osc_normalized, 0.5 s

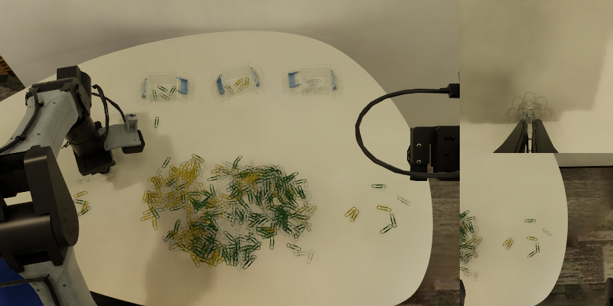R 273 -281 293, 43 -1 -90, -1 -100 0, 98. L 376 301 24, -6 -1 -100, -91 -40 6, 7. Camera 3 -5 853, 44 4 -90, 2 -100 -4

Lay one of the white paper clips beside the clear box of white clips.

[0.000, 0.000, 0.000, 0.000, 0.000, 0.000, -1.00, 0.033, -0.070, 0.165, -0.036, -0.049, 0.152, 0.89]
